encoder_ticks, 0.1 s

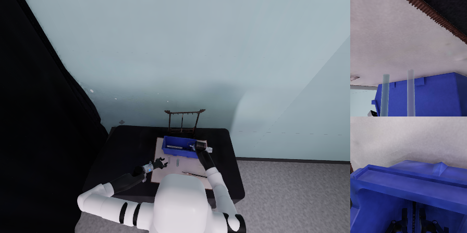R joints 47 4 -31 -52 126 -22 -66, 601 -84 33, 37 17 -91, -93 7 -36, 18. L joints -21 68 56 -109 126 -3 4, 419 141 111, 60 -65 -47, 73 68 0, 36. Camera -97 33 1262, 66 4 -75, 9 -100 2
2580,2091,1696,1454,3487,1801,1299,18,1811,2820,2684,803,3482,2009,2091,36

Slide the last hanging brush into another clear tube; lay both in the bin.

2581,2104,1693,1413,3484,1784,1270,19,1796,2787,2685,823,3491,1987,2090,37
